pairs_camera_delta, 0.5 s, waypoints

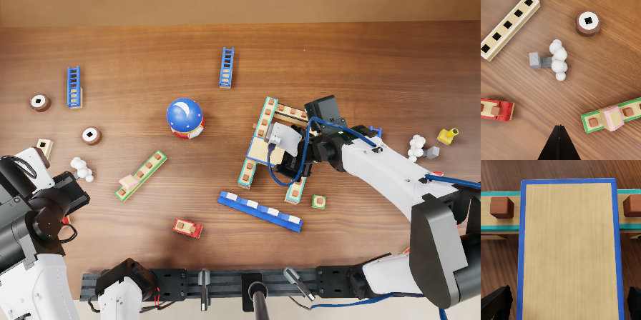R 102 -8 759, -50 11 86, 31 -90 30, 80. L -353 57 600, -31 -20 93, 84 -51 17, 0. Camera 780, 0 -30 -95

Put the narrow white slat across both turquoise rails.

R: position x=+2 y=-3 z=-6 rotation rx=+0.4 ry=-0.2 rz=+0.1 grip=-1 | L: position x=-5 y=-6 z=+2 rotation rx=-0.7 ry=+0.4 rz=+1.7 grip=+40
